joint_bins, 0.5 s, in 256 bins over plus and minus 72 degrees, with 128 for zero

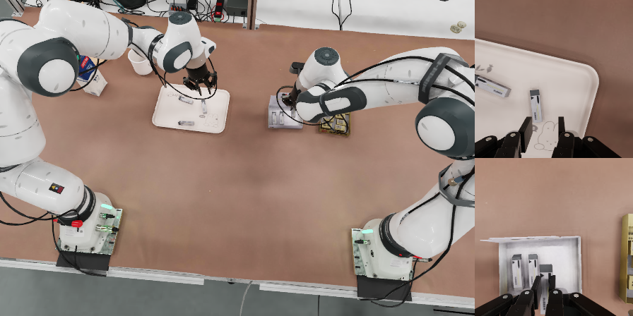R joints 39 15 -4 -132 -3 157 39, 472 -194 96, 17 4 -99, 2 -100 -4, 14. L joints -16 25 -18 -116 2 143 -45, 507 169 103, -1 -15 -99, 20 -97 14, 34. Camera -210 -8 1085, 41 2 -91, 9 -100 2

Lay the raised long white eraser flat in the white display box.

130 129 127 129 126 128 130 1 121 131 133 131 136 123 117 98
